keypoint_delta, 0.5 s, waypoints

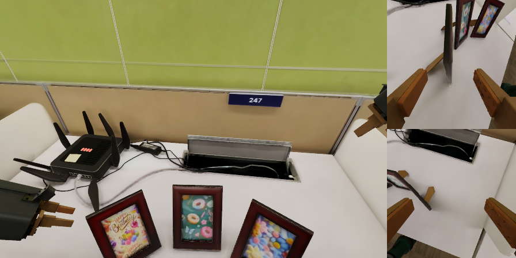R 346 203 284, -15 93 34, 98 9 18, 68. L -291 396 229, 76 62 18, 50 -39 -77, 45. Base. Camera 596, -1 57 82, 100 1 0

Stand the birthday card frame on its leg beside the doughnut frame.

R500499501496501496505503498 L474478495498502505502498499 B500500501
